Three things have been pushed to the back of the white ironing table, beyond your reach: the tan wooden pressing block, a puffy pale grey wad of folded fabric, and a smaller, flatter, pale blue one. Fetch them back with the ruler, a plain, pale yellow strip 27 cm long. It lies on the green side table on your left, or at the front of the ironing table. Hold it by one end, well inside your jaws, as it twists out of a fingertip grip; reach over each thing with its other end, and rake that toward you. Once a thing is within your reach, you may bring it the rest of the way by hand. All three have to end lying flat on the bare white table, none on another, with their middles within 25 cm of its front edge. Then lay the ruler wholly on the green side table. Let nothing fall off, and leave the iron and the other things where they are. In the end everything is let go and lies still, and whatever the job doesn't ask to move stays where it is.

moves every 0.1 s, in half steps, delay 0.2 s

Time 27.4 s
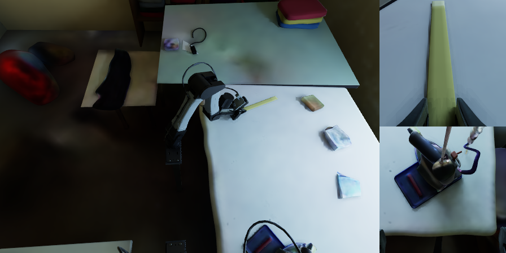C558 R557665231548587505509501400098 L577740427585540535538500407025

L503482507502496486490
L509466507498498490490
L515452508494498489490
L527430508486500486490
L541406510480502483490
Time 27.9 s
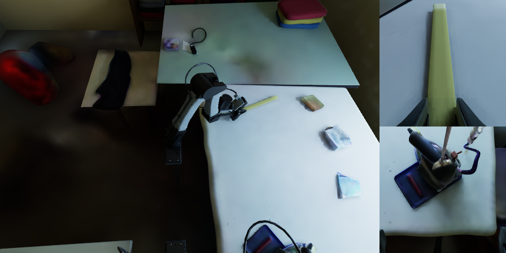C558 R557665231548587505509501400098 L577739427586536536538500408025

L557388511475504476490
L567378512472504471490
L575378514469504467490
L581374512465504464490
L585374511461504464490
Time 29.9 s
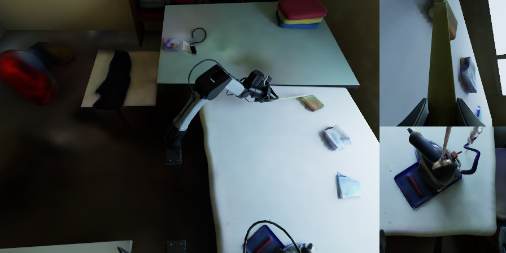C558 R557665231548587505509501400098 L618719430593536494533409474025

L581376500460498468490
L581382500464498470490
L581394500473498478490
L579406502478500483490
L572418507488500488490
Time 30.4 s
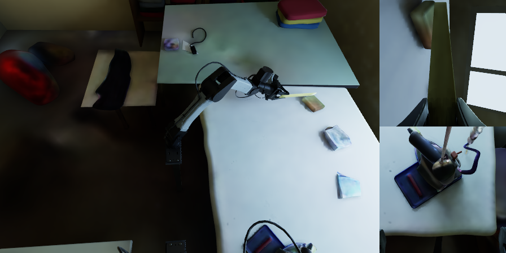C558 R557665231548587505509501400098 L631713432595530490530405503025

L561424509495500491490
L551428510501500492490
L536428505504500490490
L532434503504500488490
L532438503506500489490
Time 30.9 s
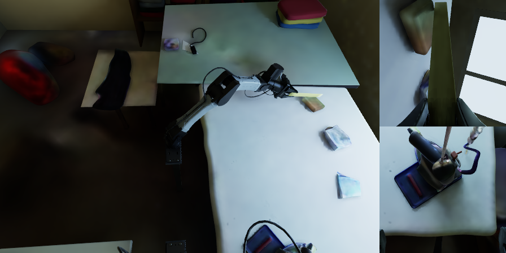C558 R557665231548587505509501400098 L640713434593534487535407512025

L534442503506500489490
L534444503506500489490
L530444503506500489490
L528446502505498491490
L528446502505498491490
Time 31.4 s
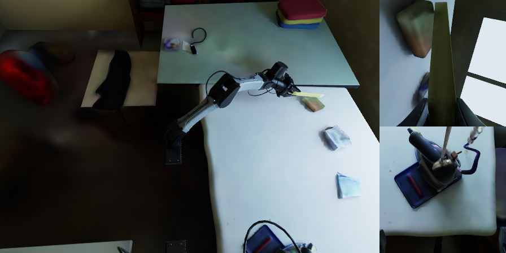C558 R557665231548587505509501400098 L644713435592536486538408513025

L522446501508498489490
L518448499508498489490
L514446498508498487490
L514446500508498487490
L514446500508498487490
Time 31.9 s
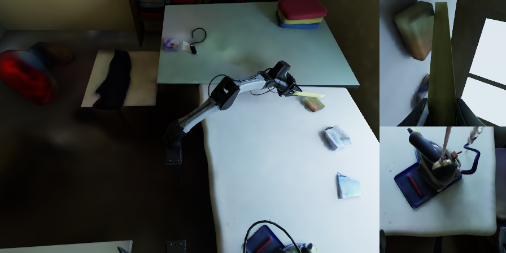C558 R557665231548587505509501400098 L645713435591538486540409513025

L514446500508498487490
L514450500508500485490
L514452502506500485490
L512454504506500485490
L509460507506500487490
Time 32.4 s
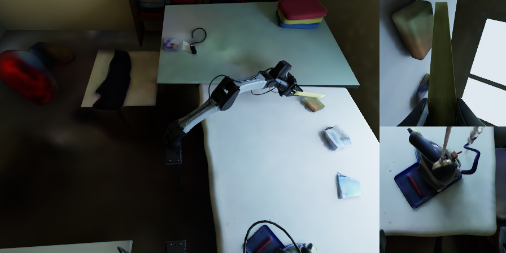C558 R557665231548587505509501400098 L646711434591538487540409513025

L505470505506500489490
L503476505503500492490
L502486502
L500490502
L500492502
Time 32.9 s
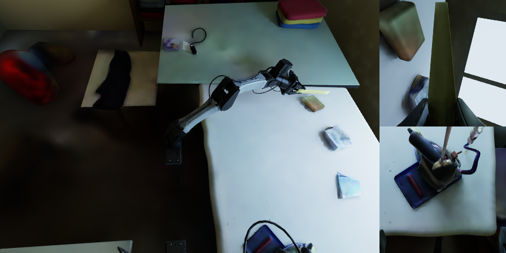C558 R557665231548587505509501400098 L647708435593534487535407511025

L498492502
hold
hold
hold
L503506494500500498490
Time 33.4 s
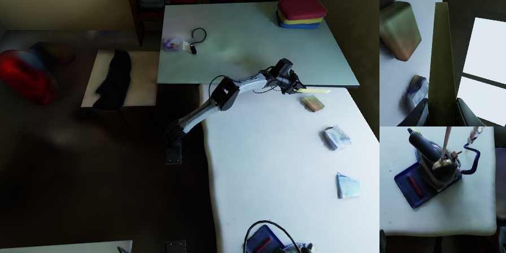C558 R557665231548587505509501400098 L648706435593533488535407510025

L507510491501502496490
L519520485501502492490
L528524476504504488490
L529542468502504490490
L528566466499504496490
L512576474495502505490
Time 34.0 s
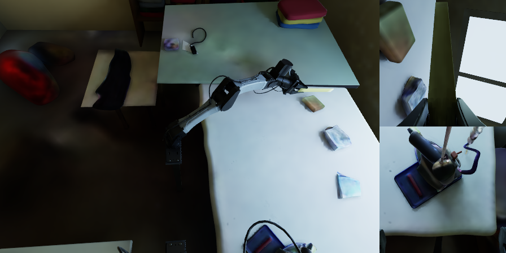C558 R557665231548587505509501400098 L651707432595527487528404508025

L500574484495500509490
L485560492494500513490
L479544493494498513490
L469516491496498510490
L457504487496498514490
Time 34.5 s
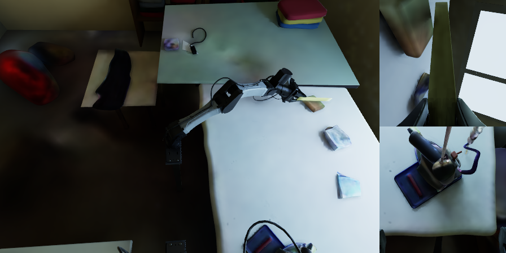C558 R557665231548587505509501400098 L651718429594530485532406510025

L446502484493498517490
L442504481493500517490
L436506480495500517490
L432508481495500517490
L426510481495500517490
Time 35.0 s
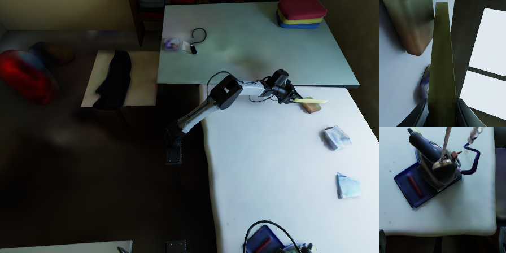C558 R557665231548587505509501400098 L643716425593534484536407511025

L422512482493500517490
L420514484493500517490
L418514483493500517490
L416514481493500517490
L416514479493500517490
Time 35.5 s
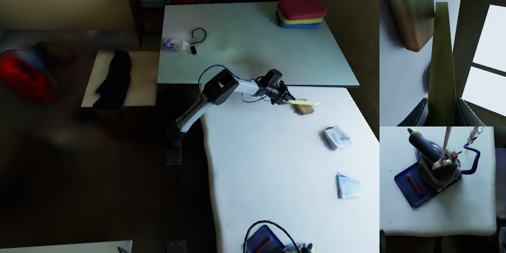C558 R557665231548587505509501400098 L631714421591537484539409512025

L417516477493500517490
L417518477493500517490
L415518477491500517490
L413518476491500517490
L413520474491500517490
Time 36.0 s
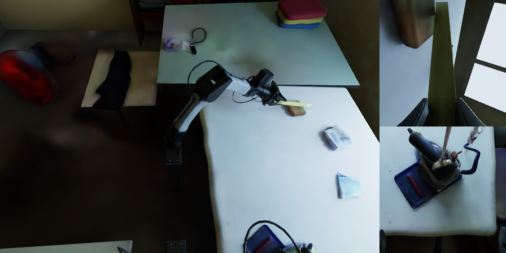C558 R557665231548587505509501400098 L618712418590540484542410512025

L413520474491500517490
L415522475491500517490
L417522475491500517490
L425518476491502517490
L431514477492502515490
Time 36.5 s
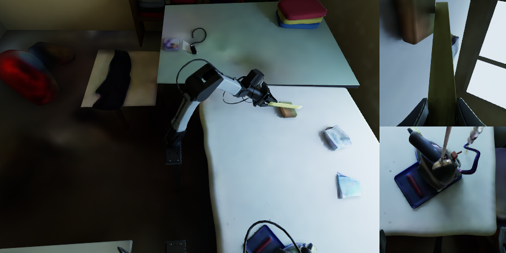C558 R557665231548587505509501400098 L605710414589542484544411513025

L444500481494502515490
L456486483494502515490
L470474487500506514490
L481464491506508515490
L489464494516514517490
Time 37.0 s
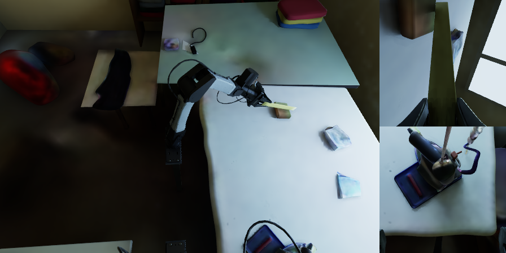C558 R557665231548587505509501400098 L598708412587546483548413514025

L490466496526520518490
L489476494535526520490
L487490492541528524490
L485506494542530527490
L487520490542530531490
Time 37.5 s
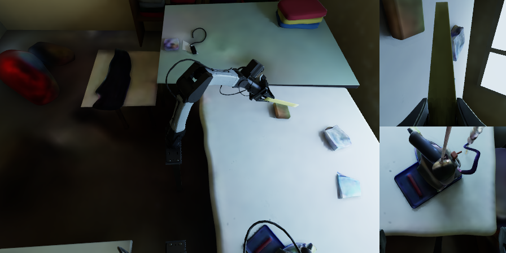C558 R557665231548587505509501400098 L599697414582554483554416492025

L487532490542532533490
L485536490541532535490
L485532492541532535490
L483526491542534533490
L483524493542534533490
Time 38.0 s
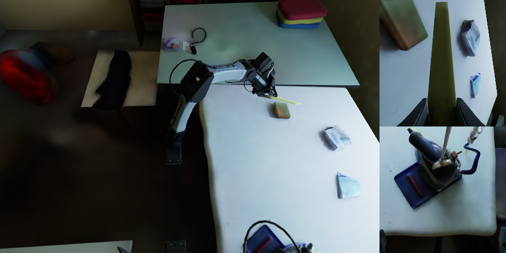C558 R557665231548587505509501400098 L601695414573566485558427463025

L481524493542534533490
L481524493542534533490
L481524493542534533490
L483522495542534533490
L482522497542534533490
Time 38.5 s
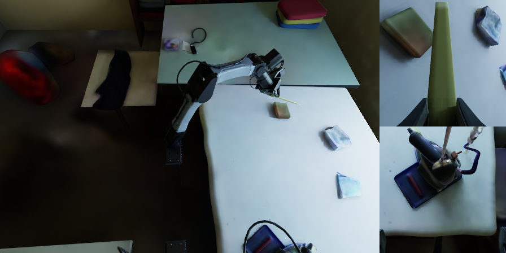C558 R557665231548587505509501400098 L603693414563577491555447435025

L480522499542536533490
L478522499541536535490
L478522499541536535490
L478520499542536533490
L476522496540534532490
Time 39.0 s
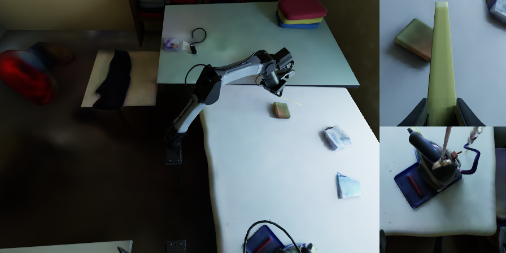C558 R557665231548587505509501400098 L605691414554584501544473414025

L478522499536530532490
L480520501528524527490
L478522501520518525490
L476524500513510522490
L478524501507506517490
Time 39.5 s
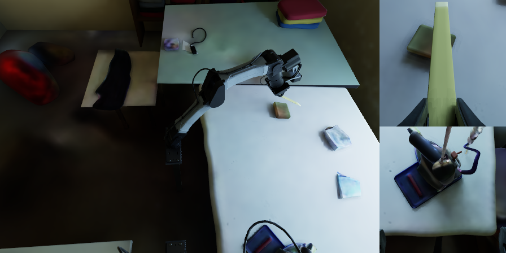C558 R557665231548587505509501400098 L605690414547588510530495405025

L480524497504504515490
L483524495502504514490
L483522495500502514490
L484522496500502512490
L490516496499500508490
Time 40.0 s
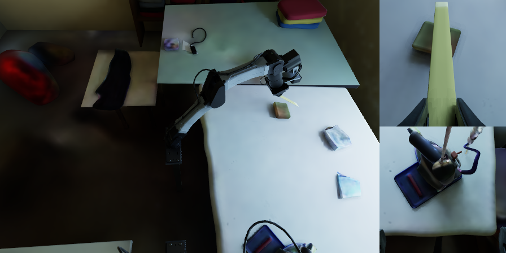C558 R557665231548587505509501400098 L604691414544589512527499404025

L496508497
L498506498
L500504498
L500504500
hold
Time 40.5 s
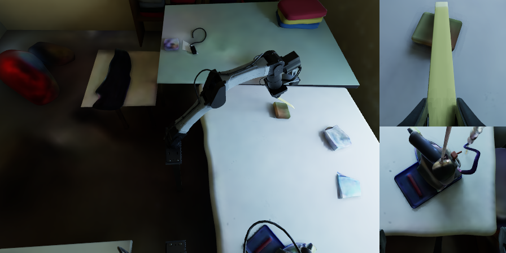C558 R557665231548587505509501400098 L603693413541591511527500404025

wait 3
L501504504500504500490
L503508509500506500490
L505518519500514498490
L508524528500520498490
L512532538501526496490
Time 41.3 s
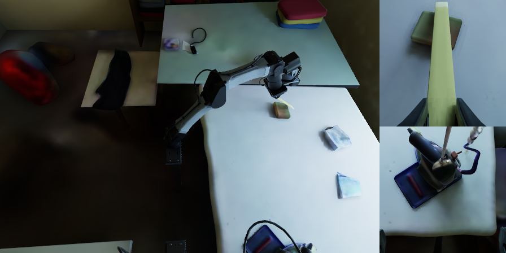C558 R557665231548587505509501400098 L603694413540591511525501403025

L517530545501528494490
L517530537501526494490
L514530526501522496490
L502522512498516498490
L491518505498510502490
